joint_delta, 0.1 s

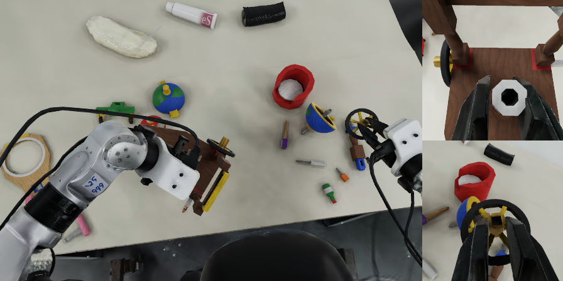R joints 13 -71 -17 -13 51 9 22, 306 -283 141, 90 29 -34, 38 -88 27, 14. L joints -82 76 -60 -9 -25 -8 -68, 255 65 149, -3 -59 -81, -70 59 -41, 20. Camera 94 49 686, 37 -5 -93, -13 -99 0

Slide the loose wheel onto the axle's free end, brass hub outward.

R487472508467453460535486 L499516504453432621542480
